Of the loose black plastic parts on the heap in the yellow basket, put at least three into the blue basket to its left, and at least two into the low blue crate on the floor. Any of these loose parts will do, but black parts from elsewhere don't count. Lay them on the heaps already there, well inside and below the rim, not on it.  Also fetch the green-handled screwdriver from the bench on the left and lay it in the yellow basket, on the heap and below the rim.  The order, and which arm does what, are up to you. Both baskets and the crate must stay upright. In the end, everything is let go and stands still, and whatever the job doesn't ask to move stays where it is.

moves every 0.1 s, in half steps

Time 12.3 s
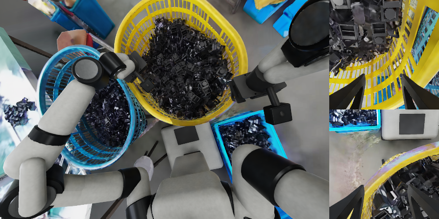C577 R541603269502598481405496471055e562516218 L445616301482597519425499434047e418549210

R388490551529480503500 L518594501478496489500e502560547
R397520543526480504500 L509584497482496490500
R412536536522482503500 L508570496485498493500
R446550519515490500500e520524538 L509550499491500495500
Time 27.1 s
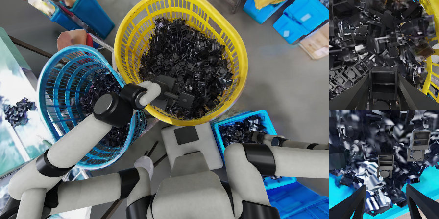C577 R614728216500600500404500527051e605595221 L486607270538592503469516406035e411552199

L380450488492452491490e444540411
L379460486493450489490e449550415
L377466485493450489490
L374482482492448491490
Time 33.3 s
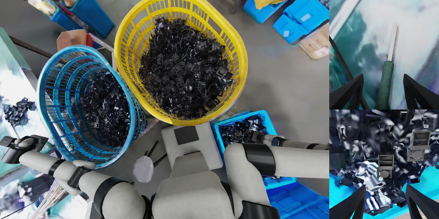C577 R614728216500600500404500527051e605595221 L287624209427568494522532592052e398596188

hold
L499498497
L499498496
L497498495
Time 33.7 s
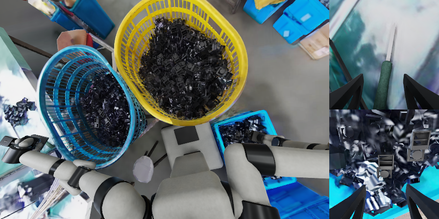C577 R614728216500600500404500527051e605595221 L287624209427568495522531592052e398596188

hold
hold
hold
hold
L499504502501502498500
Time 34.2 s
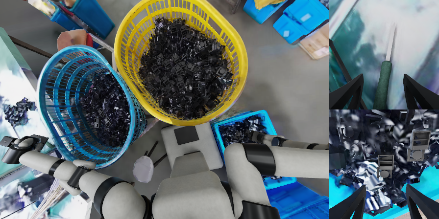C577 R614728216500600500404500527051e605595221 L287625209427569495523530593052e398595188

L497508503499504496500
L494516505497504497500
L490518499496502499500
L490524497
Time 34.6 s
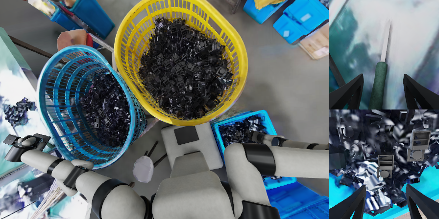C577 R614728216500600500404500527051e605595221 L286628210429570497526530592052e398592190

L494526498
L497520501
L501522503
L502514501e505510512
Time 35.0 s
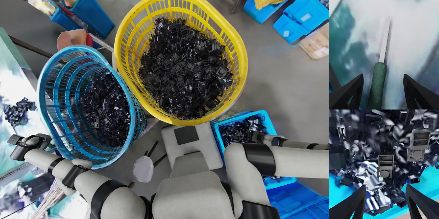C577 R614728216500600500404500527051e605595221 L285632210428570496525531592052e398591191

L501508498e505508510
L502506501501502498490
L501508498501502498490
L499506489498500499481
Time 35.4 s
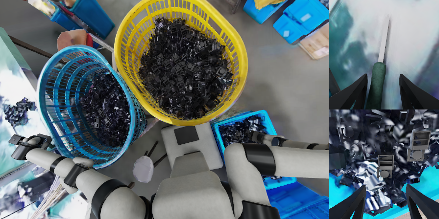C577 R614728216500600500404500527051e605595221 L285633210429570497526530592038e398592192

L498508487498500499487
L497510482498500499465
L498508487498500499473
L500510492499500497483
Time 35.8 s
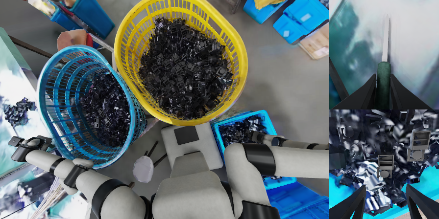C577 R614728216500600500404500527051e605595221 L284632207428570497526531592018e398592191

L501510496499500497483
L503510497499500497483e503508505
L501508496e503512503
L503510499
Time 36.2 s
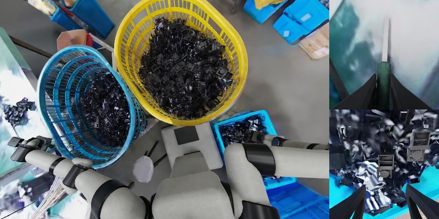C577 R614728216500600500404500527051e605595221 L284632207429570497526530592018e398591192

L505510497e501514496
L503506497e501516496
L503510497
L503506499
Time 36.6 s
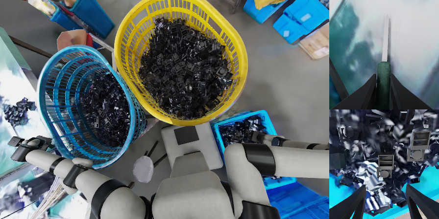C577 R614728216500600500404500527051e605595221 L284632207428570497526531591018e398592192

L503506499e501510498
L503506499e501512496
L503506499
L506498500
L508490500
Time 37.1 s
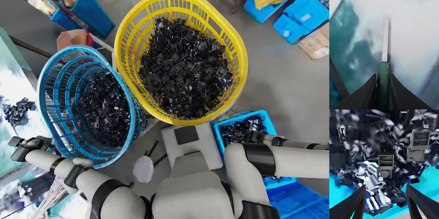C577 R614728216500600500404500527051e605595221 L285632207429570496526531591018e398593191

L514464510497506497490
L515438526497512497490
L512414548493522496490
L507396559491528495490
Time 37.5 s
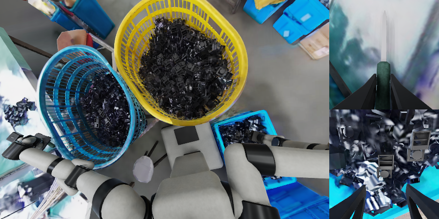C577 R614728216500600500404500527051e605595221 L290627214435576499539534586018e398591190

L510386570491532495490
L514388565491532495490
L533394577494538494490
L550396589496544492490
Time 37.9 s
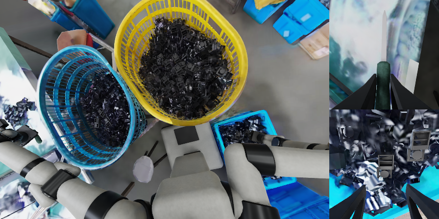C577 R614728216500600500404500527051e605595221 L296612229442581509562536570018e398575192

L570412591497548491490
L580422581499546491490
L592432574503544490490
L598444568503544490490
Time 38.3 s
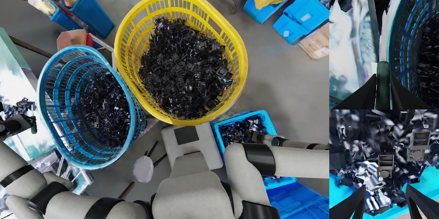C577 R614728216500600500404500527051e605595221 L314601247456586525584530546018e398568185

L606458562504544489490
L612468558504542487490
L615472554504540487490
L618478551505540485490
